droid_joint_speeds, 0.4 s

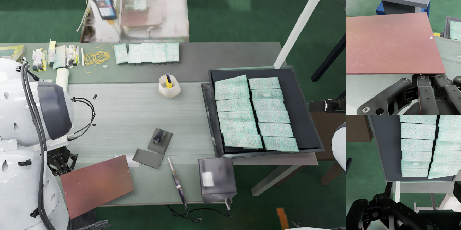R joints -6 -63 -4 -161 -2 127 -12, 350 -362 386, 48 -3 -88, -1 100 -4, 87. L joints -2 27 25 -132 -7 107 9, 258 442 26, -71 -26 -65, -35 94 0, 6. Camera 9 53 951, 49 0 -87, -1 -100 0

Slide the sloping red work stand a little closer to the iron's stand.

[0.00, 0.00, 0.00, 0.00, 0.00, 0.00, 0.00, 0.01, -0.04, 0.05, -0.03, 0.10, 0.06, -0.04, 0.05, 1.00]
